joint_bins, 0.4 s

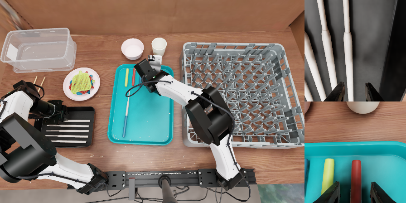R joints 37 132 94 -22 27 36, 484 17 42, 64 -8 -76, -11 -99 1, 30. L joints 36 109 72 -57 7 -51, 268 426 54, 1 -15 -99, 100 -4 2, 23. Camera 70 35 793, 33 0 -94, -2 -100 -1

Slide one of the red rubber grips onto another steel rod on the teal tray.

128 128 127 128 127 127 84 128 127 127 129 128 128 63
